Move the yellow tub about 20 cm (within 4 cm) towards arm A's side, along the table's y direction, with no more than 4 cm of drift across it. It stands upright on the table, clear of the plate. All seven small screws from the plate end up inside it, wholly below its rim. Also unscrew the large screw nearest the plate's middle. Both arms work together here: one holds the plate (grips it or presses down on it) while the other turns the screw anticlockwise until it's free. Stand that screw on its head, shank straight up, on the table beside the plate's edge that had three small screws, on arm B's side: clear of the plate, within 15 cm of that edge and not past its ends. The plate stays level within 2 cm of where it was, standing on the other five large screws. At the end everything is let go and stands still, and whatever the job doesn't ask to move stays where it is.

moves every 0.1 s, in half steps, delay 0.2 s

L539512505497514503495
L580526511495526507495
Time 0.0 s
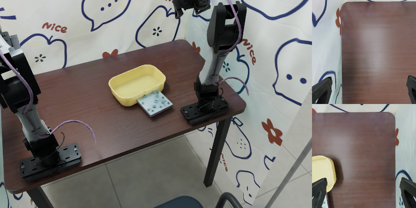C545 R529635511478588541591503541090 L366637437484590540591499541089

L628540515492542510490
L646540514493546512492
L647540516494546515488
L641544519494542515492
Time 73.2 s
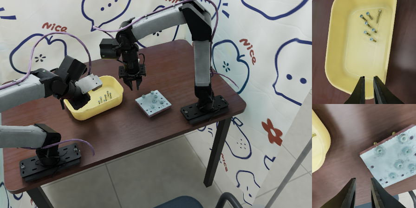C545 R476684450504600498600496507017 L430678432511580560561542433010

hold
R533504494501520503500 L519496516503504503491
R567506489502540505500 L539496531505508504491
R607514481504570510500 L572492546510514506500
R617516478506592517500 L591492558516514509500
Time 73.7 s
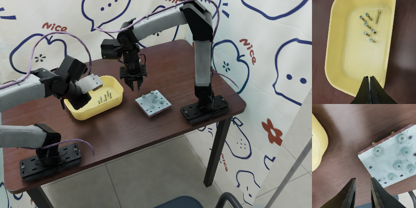C545 R485685449504600499600496499017 L434678433513580558558542430000

R580530483505574515500 L612490543532530517500
R538540492503550510500 L624488529545544523500
R497534501502528505500 L628488504554554526500
R487524501501516503500 L625492495557556530500
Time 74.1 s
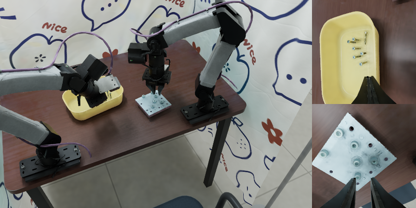C545 R500688446498600500595502470017 L451680435517578560541550424000

R484510502501510503500 L621498489558558532500
R488506502502508501500 L618504485557558534500
R493506501501506498500 L607524509557556536500
R496506500 L597542531556554533500
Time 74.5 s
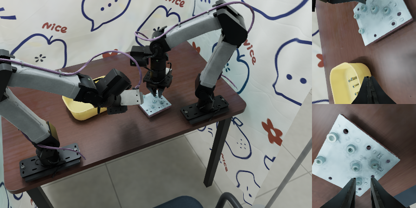C545 R499690446496600501594504465017 L476681428532565569500573432000

R497504501 L568546551546542525500
L542540556538534518500
L521514545527520507500
L511498531520512499500
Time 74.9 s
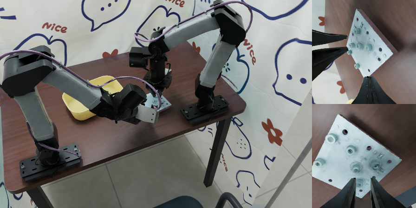C545 R499691446497600500593503463017 L486691431538559572475581447000

L503496514512508498500
L494504510506504500500
L486512507
L482516508
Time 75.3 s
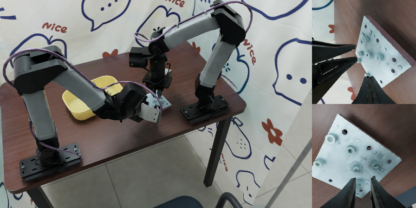C545 R499691446498600500593503463017 L490689434544552573474585454000

L484514507
L492510503
L497504501
hold
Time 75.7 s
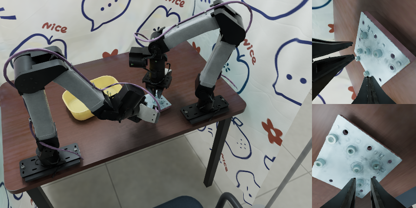C545 R499691446497600501593503463017 L488690435543552574473585455000

hold
hold
hold
R491518501 L498512514
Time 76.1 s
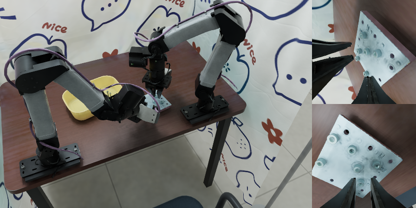C545 R499691446497600501593503463017 L488690435543552574473585455000

R484536502499500497500 L499522528502498501500
R484534502 L500522526
R488534502 L505520524
R496532500 L511510522505502493500
R502534501 L511510522505502493500
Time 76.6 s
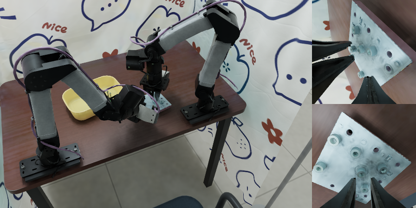C545 R496695447498600501593502463017 L487695439540553574472585454000

R506528500 L509512515504502495500
R506518500 L510510506
R506510500 L509510504
R507510499 L506506502
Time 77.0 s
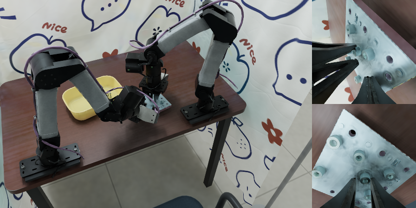C545 R496698447498600501593502463017 L487698441541552575473585455000

R507510499 L502512501
R507510499 L501518498
R506508500 L499522497
R504504500 L497522497
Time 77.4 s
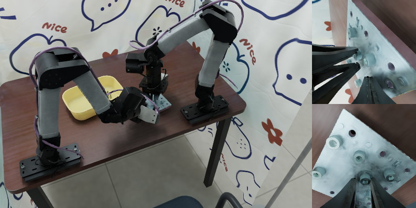C545 R496698447498600501593502463017 L488698442543549576475587457000

L493522495496500505500
L491524494495500507500
L490524494494500509500
L490524494494500509500
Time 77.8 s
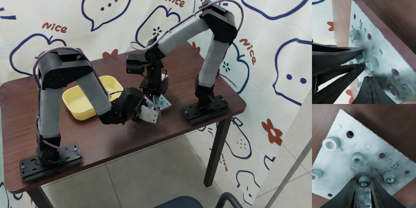C545 R496699446498600501593502463017 L489698442544548576477588458000

L490522494494500509500
L490522494494500509500
L490522494494500509500
L490522494494500509500
L490522494494500509500
R503500499501500498489 L490520494495500507500
R503500499501500498489 L490520494495500507500
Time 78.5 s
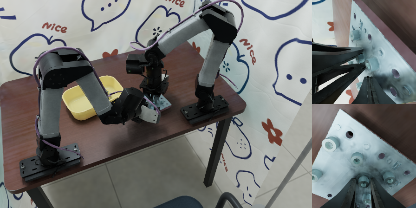C545 R496699446498600501593502463017 L489698442544548576477588458000

R503500499500500500495 L490520494494500509500
L490520494494500509500
L489520495494500509500
R502500501501470498490 L489520495494500509500
R502500501501438498490 L489520495494500509500
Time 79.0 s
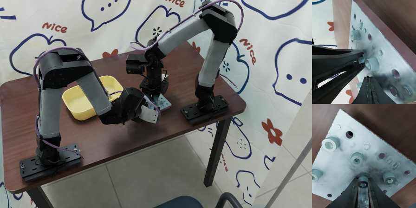C545 R496699446498600501593502464011 L489698442544548576477588458000

R502500501500392500490 L490520494494500509500
R502500501500360500490 L491518494495500507500
R502498501500338500490 L491518494495500507500
R500498500500328500490 L491518494495500507500
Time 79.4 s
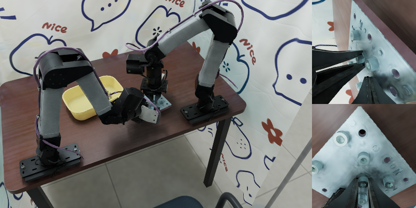C545 R496699447498600500600502500011 L489698442544548576477588458000

R501498498500324500490 L491518494495500507500
R499496497500320500490 L491518494495500507500
R499496497500324500490 L491518494495500507500
R498494499498328499490 L491518494495500507500
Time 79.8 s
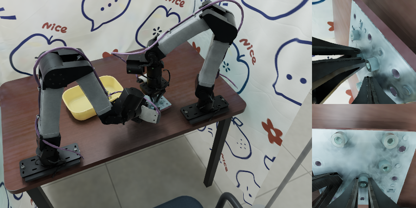C545 R495699447499600498560502580011 L489698442544548576477588458000

R498490499498376499490 L491518494495500507500
R496486498498420499490 L491518494495500507500
R497488497498458499490 L491518494495500507500
R497488497497478501490 L491518494495500507500
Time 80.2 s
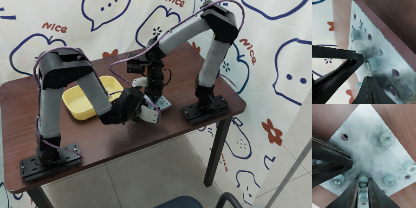C545 R494698446500600498509502600011 L489698442544548576477588458000

R496490498497488501490 L491518494495500507500
R496490498497492501490 L491518494495500507500
R497490497497492501490 L491518494495500507500
R497490497497492501490 L491518494495500507500
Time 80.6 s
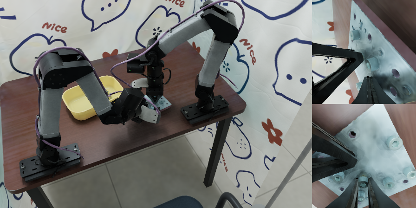C545 R494698446501600498503501600011 L489698442544548576477588458000

R497490497497494501490 L491518494495500507500
R497490497 L491518494495500507500
R497492497 L491518494495500507500
R495494496 L491518494495500507500
